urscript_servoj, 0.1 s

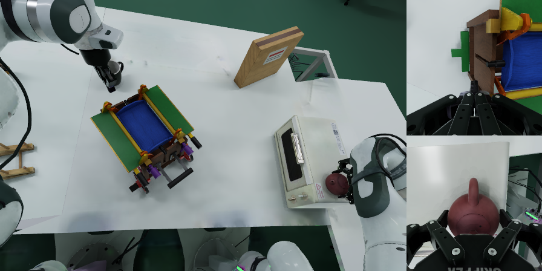R joints -67 -35 24 -143 13 109 44, 298 -620 210, -1 -1 -100, -100 6 1, 87. L joints -23 22 9 -76 -14 89 42, 606 204 250, -19 -15 -97, -76 -60 24, 0. Camera 150 11 868, 43 -18 -89, -2 -98 19
servoj([-1.1673, -0.6129, 0.4205, -2.4897, 0.2334, 1.9037, 0.7619]) # right
rq_move(3) # right
servoj([-0.3932, 0.3904, 0.1496, -1.3288, -0.2530, 1.5499, 0.7375]) # left
rq_move(254) # left

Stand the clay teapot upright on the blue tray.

servoj([-1.1640, -0.6109, 0.4194, -2.4893, 0.2387, 1.9049, 0.7634]) # right
rq_move(1) # right
